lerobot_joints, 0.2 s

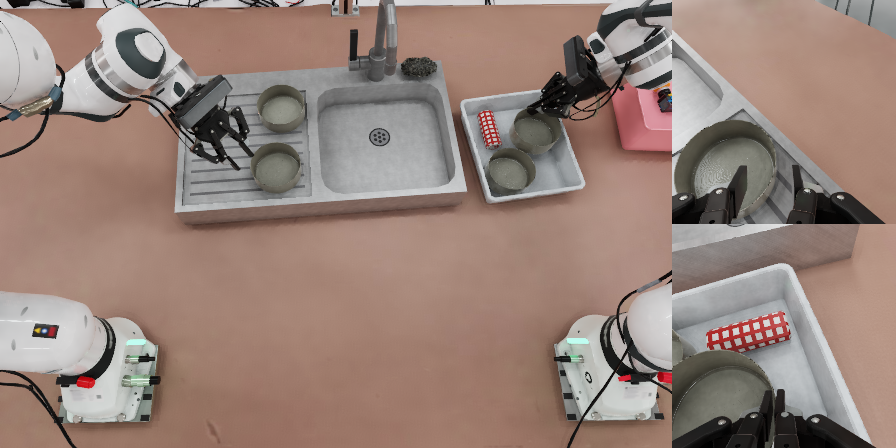R joints -2 31 -4 -114 52 129 -126, 587 -462 68, 3 59 -81, 99 -13 -6, 7. L joints -5 13 -13 -128 -42 114 137, 391 243 171, -45 -55 -71, -77 63 0, 41. Camera -99 33 1037, 36 1 -93, 0 -100 -1
{"right_j1.pos": -1.7, "right_j2.pos": 31.2, "right_j3.pos": -4.0, "right_j4.pos": -114.1, "right_j5.pos": 52.1, "right_j6.pos": 128.6, "right_j7.pos": -125.7, "right_grip.pos": 8, "left_j1.pos": -5.4, "left_j2.pos": 13.0, "left_j3.pos": -13.2, "left_j4.pos": -127.8, "left_j5.pos": -41.5, "left_j6.pos": 113.8, "left_j7.pos": 137.4, "left_grip.pos": 46}

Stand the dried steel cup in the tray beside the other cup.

{"right_j1.pos": -2.2, "right_j2.pos": 32.8, "right_j3.pos": -2.9, "right_j4.pos": -113.7, "right_j5.pos": 55.0, "right_j6.pos": 130.4, "right_j7.pos": -127.3, "right_grip.pos": 0, "left_j1.pos": -5.4, "left_j2.pos": 13.0, "left_j3.pos": -13.2, "left_j4.pos": -127.8, "left_j5.pos": -41.5, "left_j6.pos": 113.8, "left_j7.pos": 137.4, "left_grip.pos": 46}
